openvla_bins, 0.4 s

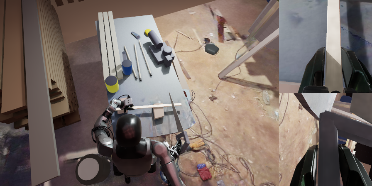R 269 334 956, 56 -46 69, 16 -76 -63, 24. L -50 115 1111, 75 26 60, 9 87 -49, 20. Camera 1073, 1 -48 -88

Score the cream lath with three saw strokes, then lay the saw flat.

133 116 138 133 104 153 0 128 128 128 128 128 128 0
